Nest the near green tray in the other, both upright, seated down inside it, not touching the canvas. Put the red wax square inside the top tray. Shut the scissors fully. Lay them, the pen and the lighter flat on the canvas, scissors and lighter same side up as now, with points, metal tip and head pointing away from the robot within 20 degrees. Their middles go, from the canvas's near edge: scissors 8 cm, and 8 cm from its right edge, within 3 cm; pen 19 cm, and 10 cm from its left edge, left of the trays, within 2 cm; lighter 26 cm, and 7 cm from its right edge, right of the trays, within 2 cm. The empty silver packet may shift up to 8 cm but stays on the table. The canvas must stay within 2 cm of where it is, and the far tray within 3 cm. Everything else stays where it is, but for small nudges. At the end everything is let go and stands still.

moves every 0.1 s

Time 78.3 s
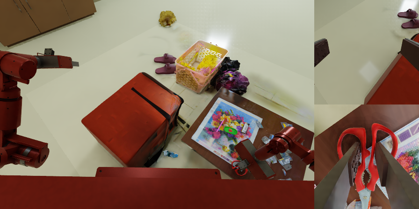C554 R600705298499600500462500593019e646613250 L394611388500566575600500501094e385613291 E500554

R491501514501478500490e490505513
R491500513500478500490e490505512
R492500512500480500490e491504511
R492500512501482500490e492503511
R493500510500484499490e493503509
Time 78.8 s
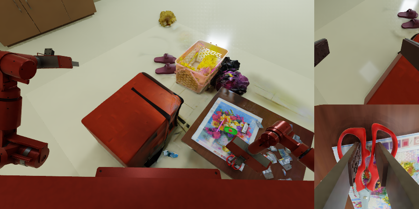C554 R596705304500600500430500571019e641615255 L394611388500566575600500501094e385613291 E500554

R494500508500486499490e493503508
R495500506500489500490e496501505
R497500504500492500490e497501504
R498500503500496500490e498501502
Re499500501
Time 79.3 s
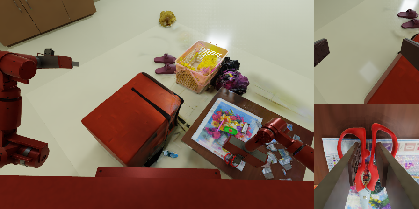C554 R594705307500600500420500560019e639616258 L394611388500566575600500501094e385613291 E500554

hold
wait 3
R499502500
R499503501
R498503501
R498503501
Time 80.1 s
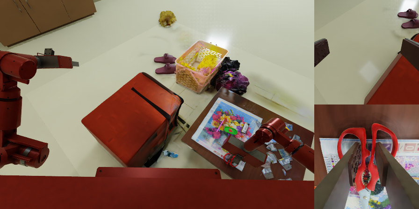C554 R594706307500600500420500560019e638616258 L394611388500566575600500501094e385613291 E500554

R498503501e495505496
R498503502e495506495
R498503501
R499504500
R499504500
